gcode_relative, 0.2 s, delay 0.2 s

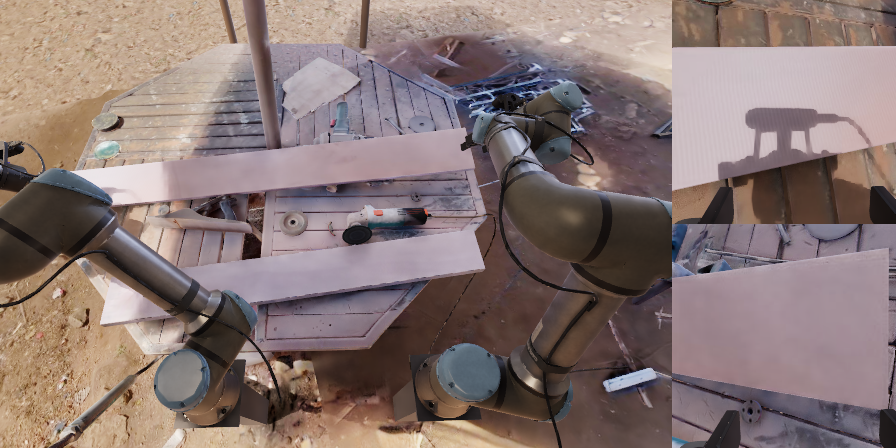R 657 -468 189, 30 41 -86, 22 -91 -35, 87. L 570 803 140, 35 -40 -85, -12 -91 39, 87. Camera -134 -19 1030, 53 -1 -85, -3 -100 0

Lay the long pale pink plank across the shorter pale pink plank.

T1 G91 G1 X6.8 Y-3.0 Z-5.8 A0.4 B0.0 C0.1 S87.4
T2 G91 G1 X6.1 Y13.6 Z-9.0 A-0.4 B0.3 C-0.3 S87.4
